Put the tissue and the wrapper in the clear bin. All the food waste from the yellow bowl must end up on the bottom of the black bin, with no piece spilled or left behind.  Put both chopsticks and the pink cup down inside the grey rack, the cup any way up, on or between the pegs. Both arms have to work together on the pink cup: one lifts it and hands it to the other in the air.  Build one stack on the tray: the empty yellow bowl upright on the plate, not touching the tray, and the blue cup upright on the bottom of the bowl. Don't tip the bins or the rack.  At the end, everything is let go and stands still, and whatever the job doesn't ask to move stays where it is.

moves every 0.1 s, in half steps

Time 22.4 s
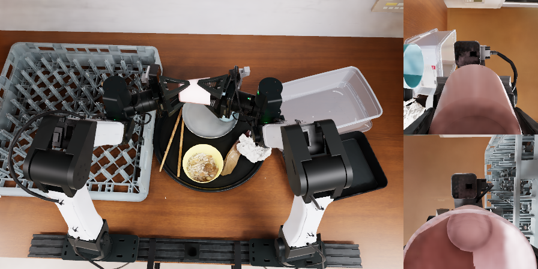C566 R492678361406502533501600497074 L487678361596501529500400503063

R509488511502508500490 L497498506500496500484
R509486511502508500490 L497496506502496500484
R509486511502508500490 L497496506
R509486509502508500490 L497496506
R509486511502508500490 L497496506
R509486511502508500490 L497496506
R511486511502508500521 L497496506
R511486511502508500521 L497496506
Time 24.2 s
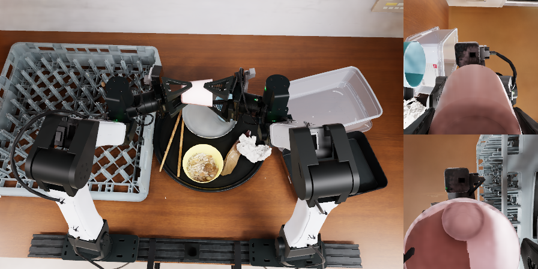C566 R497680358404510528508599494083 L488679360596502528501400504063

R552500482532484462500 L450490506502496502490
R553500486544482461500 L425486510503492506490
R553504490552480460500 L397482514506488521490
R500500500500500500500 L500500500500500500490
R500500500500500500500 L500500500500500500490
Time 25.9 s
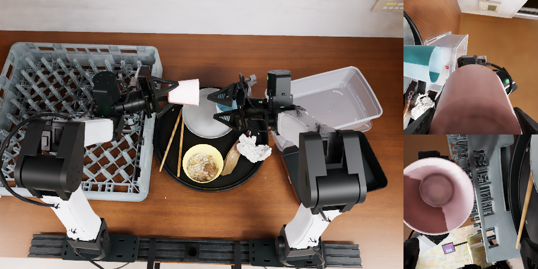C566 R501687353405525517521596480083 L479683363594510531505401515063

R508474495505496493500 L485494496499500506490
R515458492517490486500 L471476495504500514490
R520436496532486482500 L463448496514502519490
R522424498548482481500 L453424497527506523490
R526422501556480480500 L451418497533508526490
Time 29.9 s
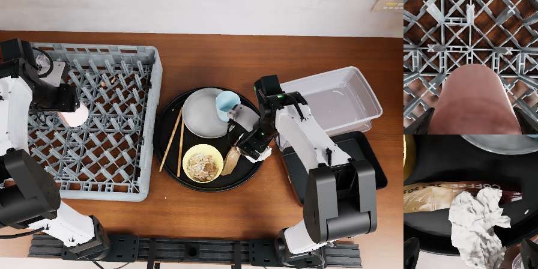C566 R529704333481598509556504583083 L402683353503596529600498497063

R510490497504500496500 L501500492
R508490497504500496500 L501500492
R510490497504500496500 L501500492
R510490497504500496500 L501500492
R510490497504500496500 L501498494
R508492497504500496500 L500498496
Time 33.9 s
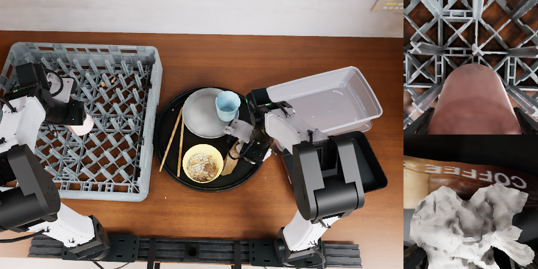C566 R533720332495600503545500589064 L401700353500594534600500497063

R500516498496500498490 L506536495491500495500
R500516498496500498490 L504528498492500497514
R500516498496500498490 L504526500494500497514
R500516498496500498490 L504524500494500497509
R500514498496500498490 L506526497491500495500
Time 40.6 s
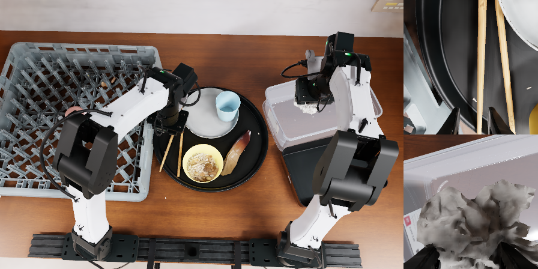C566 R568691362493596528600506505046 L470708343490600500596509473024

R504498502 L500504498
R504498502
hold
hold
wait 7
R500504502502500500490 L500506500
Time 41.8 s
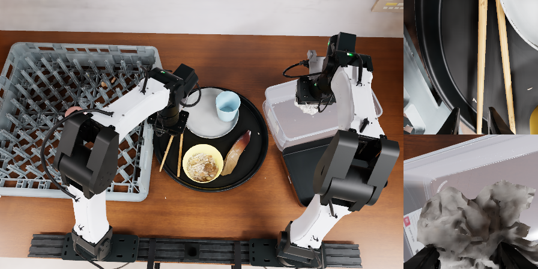C566 R568691361492596528600507504046 L470708343490599500596510473024

R500510502 L500512500
R500526502502500500504 L502530500
R500546496 L502542500
R497572488 L502556498498498500500
R496588486494500503500 L502562496
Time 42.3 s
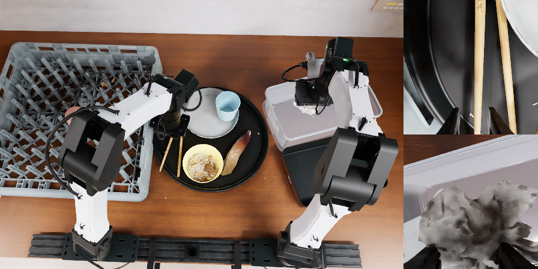C566 R569697364493595532600506504045 L470716344490600500596510474024

R496598484492500503500 L502558496
R496600482492500503500 L499552494498498502500
R494586483492500501500 L500530498
R494570483492500501500 L500512498
R494544485494500501529 L500502502502498500476
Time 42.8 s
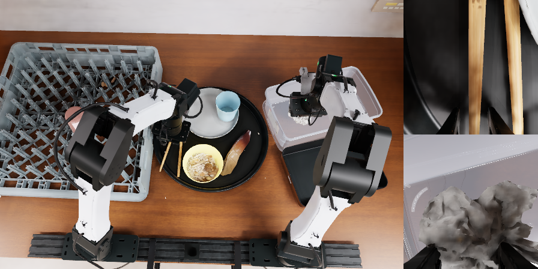C566 R569712363492595530600507503051 L470724343489599499596510474016

R496526486496500500529 L502500502502498498476
R496516486498500500517 L500500502502500498494
R496514486 L500498502502500498494
R494514487 L500498502502500498494
R497512488
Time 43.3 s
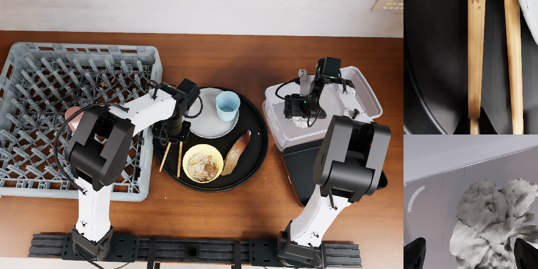C566 R569713363492595529600507503073 L470724343489599499596511475007

R497510488
R497510488
R497502488 L502492502
R497496488 L502484500
R497474488 L498464502502496498494
R497450490 L494442503502492498494
R498410502 L497406506504492498494
R502376516510500497500 L506376517508494495494
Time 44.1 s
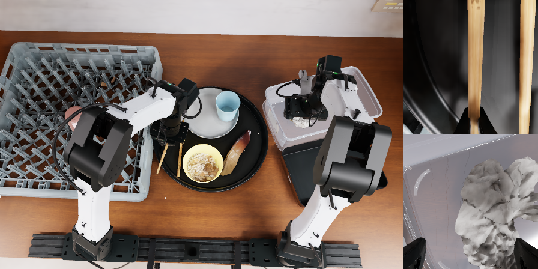C566 R568709359490597521600510502073 L468719339485599493596513475007

R483356506513506494475 L514346531515496490494
R463352496513510494475 L514334533517498488494
R443388478511518493488 L491356527517496488494
R429426476509522491500 L470384523515494486494
R423458462501526492500 L451402516513492488494
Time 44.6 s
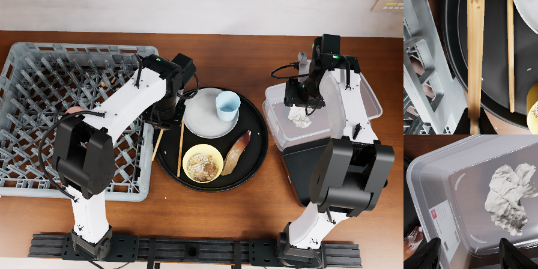C566 R558689358492596526599509496049 L466697342487599496597512479007

R453482461497522492500 L463426514511496489494
R457492457495526492500 L457442513511498489494
R448494451495526492500 L441454511511496489494
R433492443497530492500 L420460507509494487494
R453488457499522492500 L442466501507496489494
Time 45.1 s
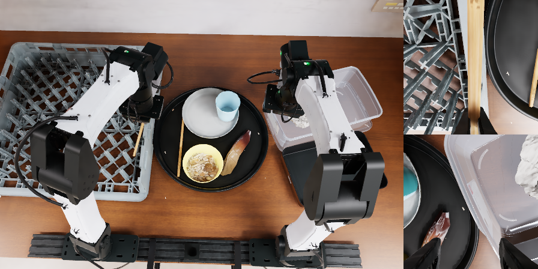C566 R545689351497598521598507483049 L453691344489599498598510486007

R459494456499526492500 L446472502507500489494
R455504455499528492500 L440476501507500487494
R439510444497530490500 L423476499507498487494
R459502458499524492500 L444472500509498489494
R465510460501526492500 L448472502509500489494
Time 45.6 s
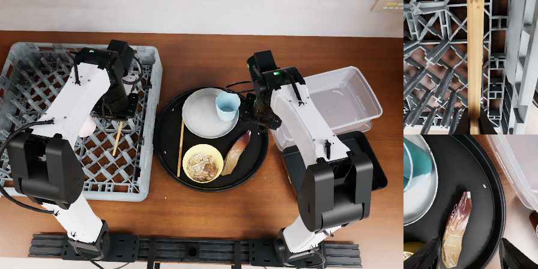C566 R533692344501599517595504470049 L439691344493600499599507491007

R463522458501528492500 L442474501509500489494
R450534453499530490500 L426476500509498487494
R466520468501522494500 L446474500509500489494
R479530478503520494500 L458482501509502491494
R488540481503516492500 L464490502509502491494
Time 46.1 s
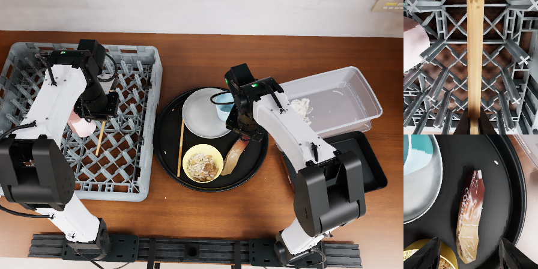C566 R525697338504599515590503457049 L427691345496600500600504494007

R489548477499514490500 L464494500509500491494
R489546477499512490500 L464490500509500491494
R496538482499508490500 L478486498509502491494
R502534486499504490500 L490488499509504493494
R505532489501502492500 L498492500507504493494
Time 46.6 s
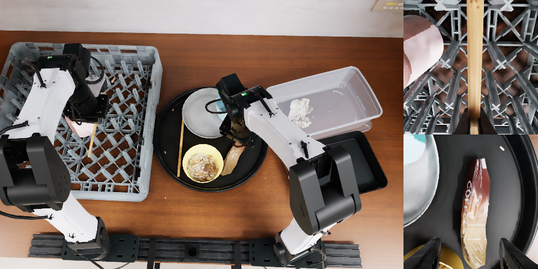C566 R522703336506599514587502451049 L421694345498600500600502496007

R507532489501500492500 L502494500507502493494
R509530487499500490500 L500496502507502493494
R507528487499498490500 L500498500508500495494
R507530487499498490500 L500496500508500495494
R507528487499498490500 L500496500506500495494
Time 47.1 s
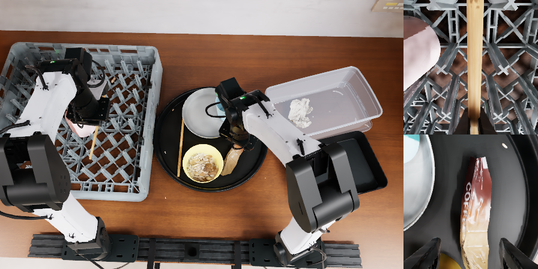C566 R522707336506599514587502450049 L421697345499600501600501495007

R507522487499498490500 L500488500508500495494
R507516489501496492500 L498484502508500495494
R507512489501496492500 L498482502508500495494
R507512489501496492500 L500480502508500495494
R507510489501496492500 L500480502508502495494
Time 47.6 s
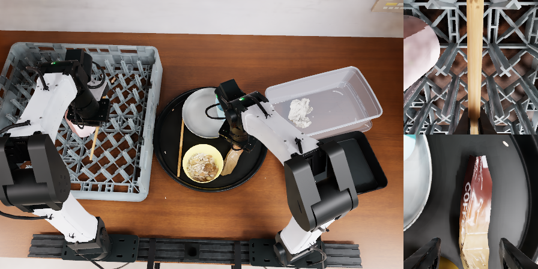C566 R522709336506599513587502450049 L421698344499600501600501495007

R507510489501496492500 L500480502508502495494
R507508489501496492500 L500480502508500495494
R507508489501496492500 L500480502508500495494
R507504493501498492500 L500480502508500495494
R506502495501498494500 L500480502508500495494
R506502495501498494500 L500480504508500495494
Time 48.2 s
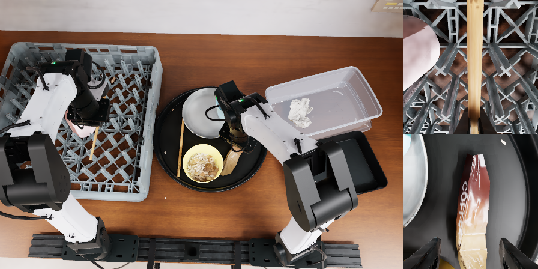C566 R522709335507599513587500450049 L421698344499600501600501495007

R506504495501498494500 L500480502508500495494
R506502495501498494500 L500480504508500495494
R506502495501498494500 L500482502506500495494
R503504494501498494500 L500484502506502497494
R503504494501498494500 L500484504506502497494
R505504493501498494500 L500484504506502497494
R506504495 L500484502506500497494
R506504495 L500484502506500497494
R506504495 L500484504506500497494
R506504495 L500484504506500497494
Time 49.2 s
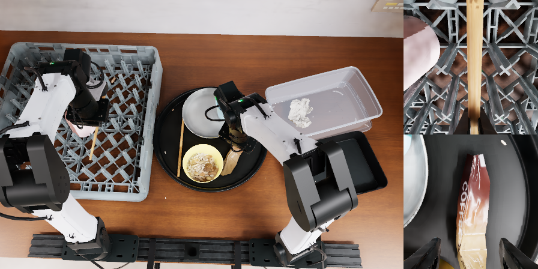C566 R522709335508599513587500451049 L421698344500600501600500495007

R506504495 L500484502506500497494
R504502496 L500484504506500497494
L500484504506500497494
L500484504506500497494
L502484502506500497494
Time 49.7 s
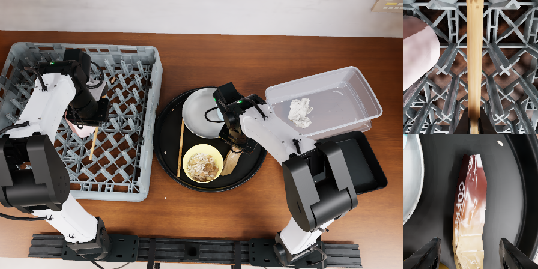C566 R522710335510599514587498451049 L421698344500600501600500495007

L500484502506500497494
L500484502
L500488502
L500488502
L500488502
R500504502 L500488502504500498505
R502508504 L500488502
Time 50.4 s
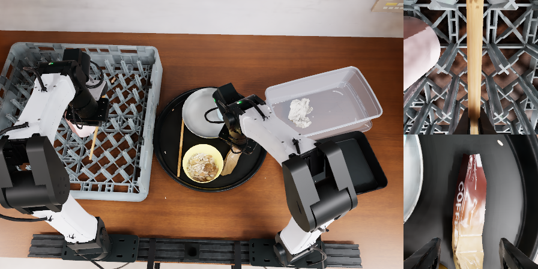C566 R522710335510599514587498451049 L421697344500600502600500495007

R505524509500504502500 L500488502
R508536513498506500500 L500488502
R509554509496506498500 L500488502
R511568505494506499500 L500490502
R514568500494506499500 L500498502
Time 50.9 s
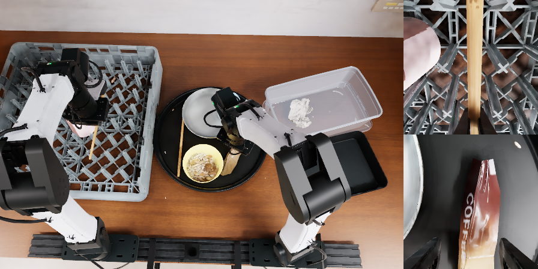C566 R521718337509598516587500451049 L421696345501600503600500496007

R514562498496506498500 L500506502
R512540497496504498500 L500518502
R512522497496504498500 L500530500
R510510501496504500495 L500544496
R510510501498504500495 L499556494
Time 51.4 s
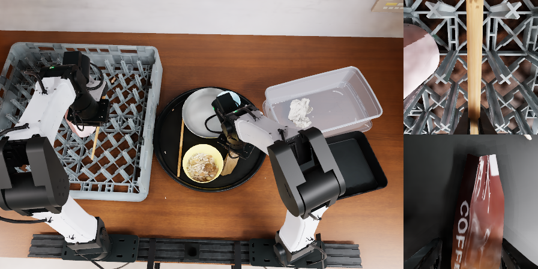C566 R522723337509598515587499450046 L421700346501600506600500496007

R510510501498504500490 L499566492
R510508501496502498490 L499572492494502499500
R510508501496502498490 L499568492492502499500
R508508503498502500490 L499566490490502499500
R508506501498502500490 L501552488490500499514
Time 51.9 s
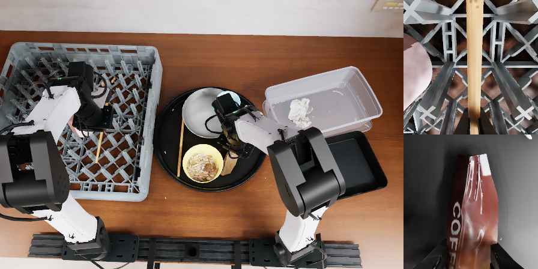C566 R522724337509598515587499450030 L421709346501600508600500495010

R510506501496502498490 L501538488490500499510
R510506501496502498495 L501528490490500499500
R508506503498502500495 L499526492492500499500
R508506503498502500495 L499526492492500499500
R510506501496502498505 L501526492492500499500
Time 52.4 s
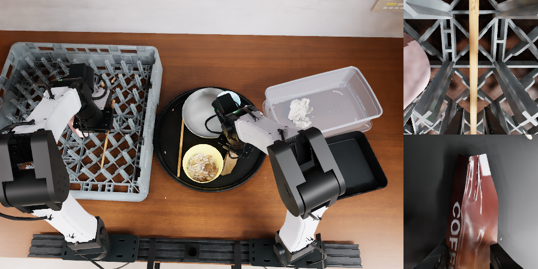C566 R522724337509598515587499450030 L421710346501600508600500495017

R510506501 L501526492492500499500
R508506503 L501526492492500499500
R508506501 L501526492492500499500
R508506501 L501520492492500499500
R508506501 L501516492492500499500
R508498501 L501500492492500501500
R508490501 L501486494492500501500
R507464505 L500462498
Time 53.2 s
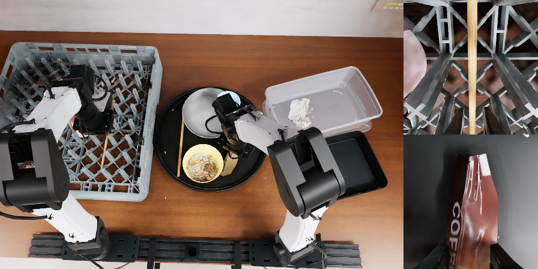C566 R522724336510598514587498450030 L421710344501600504600499495017

R505440509 L499442512
R500402520506502503500 L502420518
R493368531513502507500 L506406517506500501500
R500360540517504508500 L524418517508500499506
R511372543519504508500 L544436515510500499506
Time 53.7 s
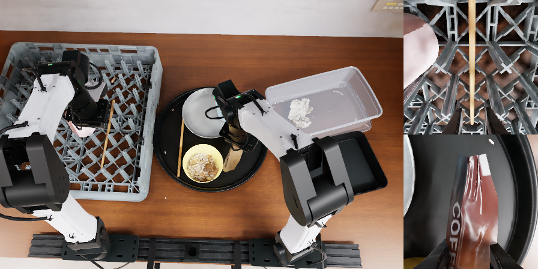C566 R524707335513599509586494449030 L421697344501600501600499495021

R520388538515504506500 L559452509506500497500
R517418528513502505500 L549466507
R532430537515502504500 L549472509506496497500
R553436540514504502500 L555480506504496498500
R570432547514504500500 L569482504
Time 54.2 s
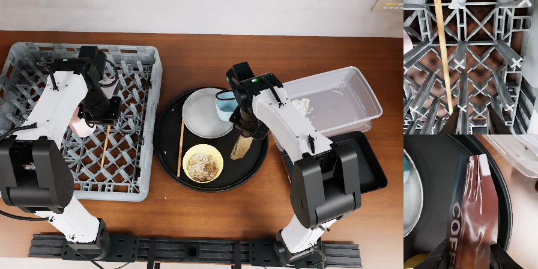C566 R530697339512599511584495445030 L430695344502600501600498494023

R551440539514500500500 L555482506504496498500
R553444538514500498500 L553484504504494496500
R561444539514500498500 L557486504502494496500
R576440548516504498500 L569488502
R559450538514500498500 L557488506
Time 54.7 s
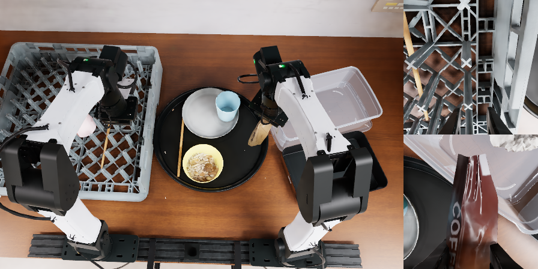C566 R544690347514598515580498440030 L443693343504600501600496493023

R559458538512500497500 L555492504500496496500
R565462539510500497500 L559496503498494496500
R578460546510502497500 L569500502496496496500
R560472535506500495500 L557504502496496498500
R560480535504500496500 L554504500494496499500
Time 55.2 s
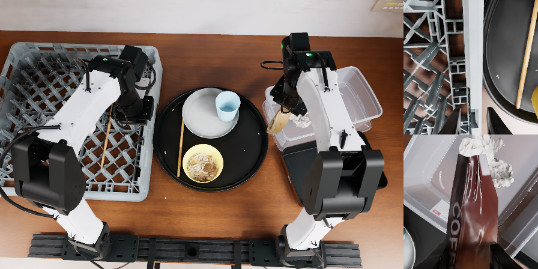C566 R556685352517597519578499437030 L453693343506600501600494493023

R567482539506500495500 L561502501496496498500
R582480545508502495500 L571504502496496496500
R565482537506500497500 L557504502496496496500
R563482541508500497500 L555506502496494498500
R567484545510500497500 L561506501496496498500
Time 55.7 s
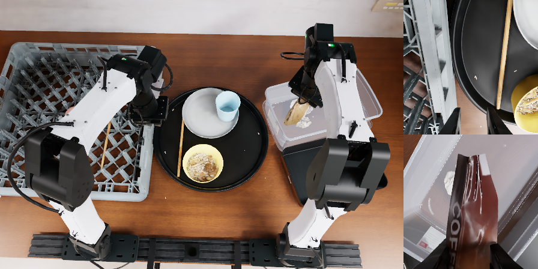C566 R568684358519596520576498435030 L462693343508600500599492494023

R580484547510502497500 L572506500
R563486539508500497500 L556506500496496498500
R563486541508500497500 L546518499496496498500
R567486545510500497500 L542530499496496498500
R582486549510504497500 L550542498
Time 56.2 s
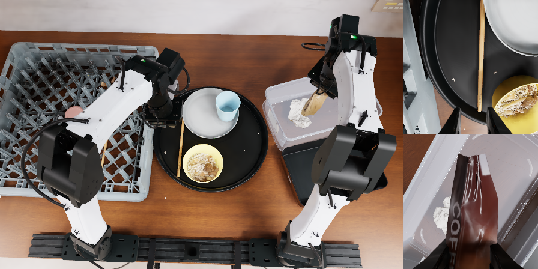C566 R583683365523595522572499431030 L473696343510599499599490494023

R565488539508502497500 L542540497
R556498536508500499500 L525546493494496501500
R550504535508498499500 L513548494494496503500
R552506534508500499500 L507552491492498503500
R546508531506500499500 L507550489492498505500
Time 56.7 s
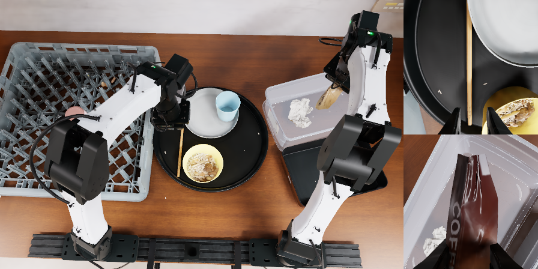C566 R594685370526594523570499428030 L477702343512599500599488495023

R531500527506498499500 L507540487492500505500
R521504522508498501500 L505536489492500505500
R514506519508498501500 L505534491494500503500
R511512511 L505536491494500503500
R506522501 L505534489494500505500
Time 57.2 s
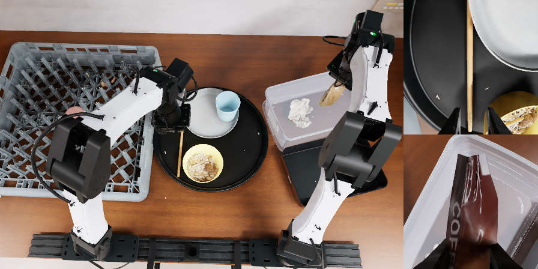C566 R598687373527593526569500428030 L477705343512599499599488495023

R504526500 L505532489494500505500
R504524500 L505532489494500505500
R504524502 L503534490494500505500
R504518500 L503530490494500505500
R504510500 L503526490492500505500
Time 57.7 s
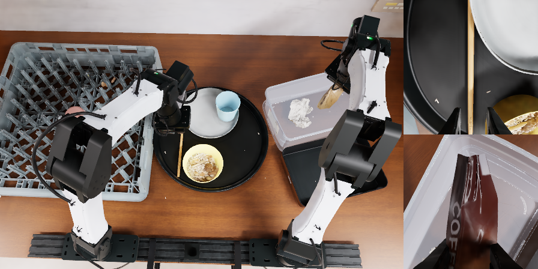C566 R598690373527593526569500428030 L477707343512599499599488495023

R504506500 L505522491494500505500
R504506500 L505520491494500505500
R504506500 L505518491494500505500
R504506502 L505518491494500505500
R504504502 L505518493494500505500
R504504502 L505518493494500505500
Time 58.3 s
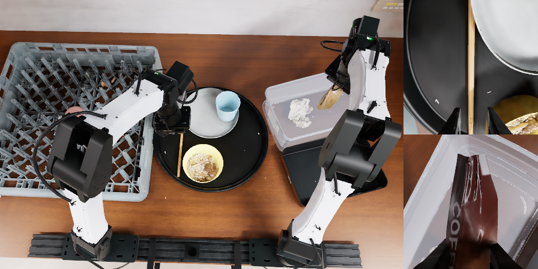C566 R598690373527593526569500428030 L477708343511599499599489495023

R504504502 L505518493
R504504502 L505516493
R504504502 L505516493
R504504502 L505516493
R504504502 L505516493
R504504502 L505512493
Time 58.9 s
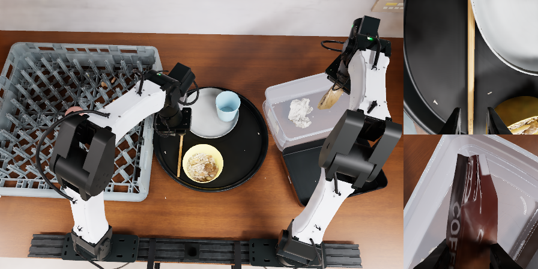C566 R598690373527593526569500428030 L478709342510599497599490495023

R504504502 L502506498
hold
hold
hold
hold
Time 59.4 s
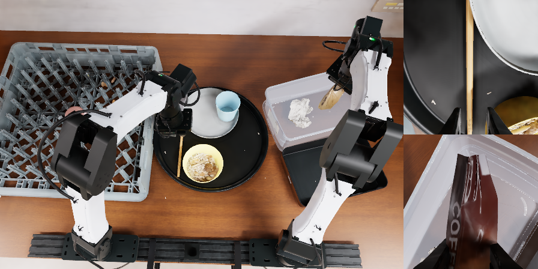C566 R598690373525593526570501429030 L478710342510599496599490495023

hold
R500510500500500500490
R500516500
R500534496 L500502502
R498546496 L502508502
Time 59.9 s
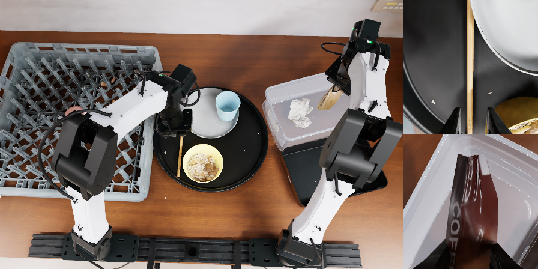C566 R598694374526593528570502429030 L478710342510599496599490496023

R497566494 L502516500
R497578494 L502526500
R497560490 L500522498
R497564490494500501490 L497536492
R497566494 L499546492
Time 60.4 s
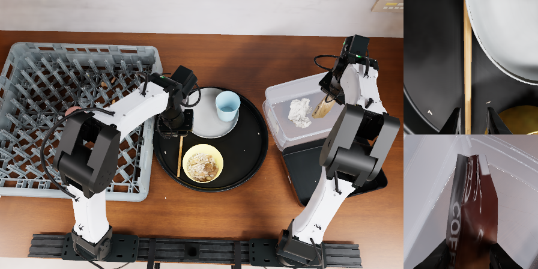C566 R598707374526592528570502429030 L479713343511599498599489496023

R497570494496500500504 L499558490
R495568489494500501500 L496562486
R497542492496500500519 L496554486
R497518494496500500519 L497548488
R500502498498500500512 L495532491
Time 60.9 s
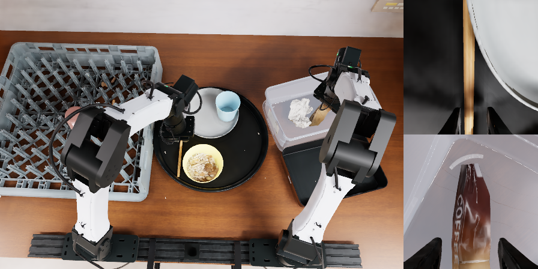C566 R598716373525593527570501429048 L479723343511599497599489496023

R500500498 L495520491
R500492498 L495510491500500500478
R500484498 L495508492500500500478
R500458500 L495506491500500502494
R500432504 L495506491500500502495
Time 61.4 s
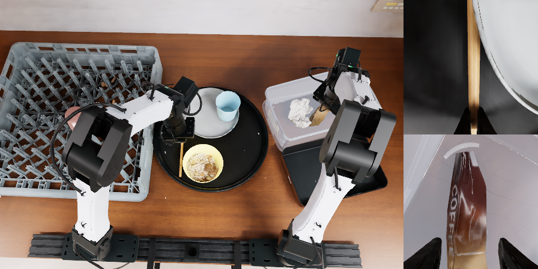C566 R597716371524595522570499429048 L479724343511599497599489496007

R506400515508500497500 L495504491500502502495
R506380519511500495500 L495500491
R506374519513500494500 L495498491
R489368513517494494486 L491490493500498500495
R472364505522488496486 L489482493500494500495
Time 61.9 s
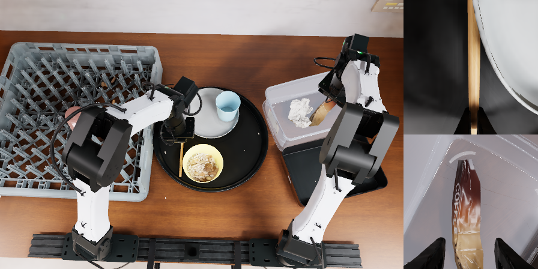C566 R597704370523595521571498429038 L479724343511599497599489496007

R460364499522482496493 L485474494500492500495
R440388489522474498500 L485460496500490500495
R419420481520468500500 L486446498502490500495
R404450471516464502500 L491434505506490497495
R402466467514462502500 L495418511509492495495
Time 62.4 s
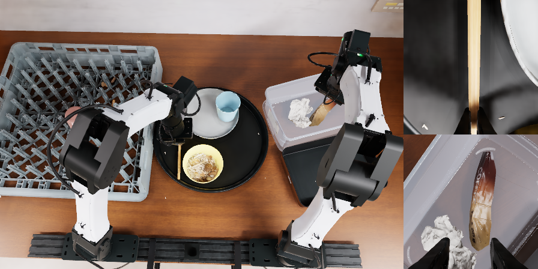C566 R586692366519593533581505441035 L477721339508599492600492501007

R403468465514462502500 L498406516511494495495
R406466466516462502500 L500402522513496494495
R406464466516462502500 L503398524513498492495
R405468464517462504500 L500398520513498494495
R405470464517462504500 L500398518513498494495
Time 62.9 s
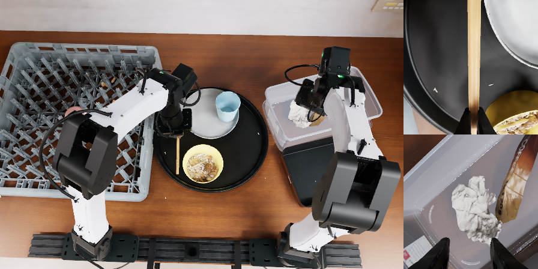C566 R570691359508590542592510461035 L477707340507599492600493502007

R405474464517462504500 L490400517513498494495
R405476464517462504500 L480402518513498494495
R407478464515464504500 L472406517511500495495
R407482462515464504500 L454420519512502497495
R405484462517464504500 L440436519514504498495
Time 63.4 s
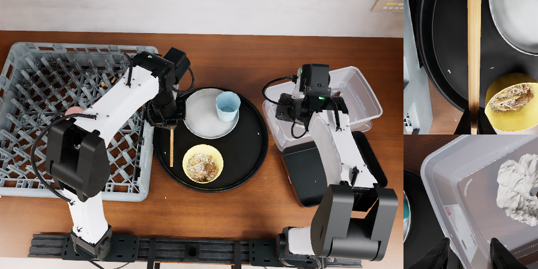C566 R553691352496587549598514484035 L473695341507599492600493503007

R407486460517464504500 L431448516512506499495
R409486460515464504500 L425456512512508501495
R409488460515464504500 L422464509510508503495
R411488460515464504500 L422470503510510503495
R411490458515464504500 L419476497507510505495
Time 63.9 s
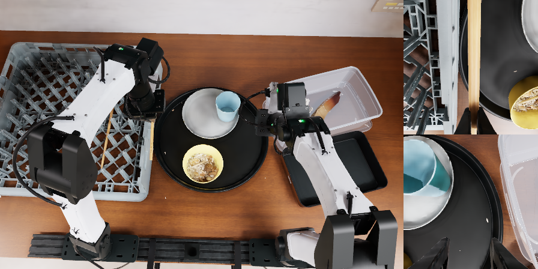C566 R536692345482583552598516508035 L459690344507600496600494502007

R411490458515464504500 L417478495505510506495
R413490457515464504500 L419480495505510506495
R413492457513466505500 L419482495505510506495
R413492457513466507500 L419482493505512506495
R415492457513466507500 L421482493505512508495
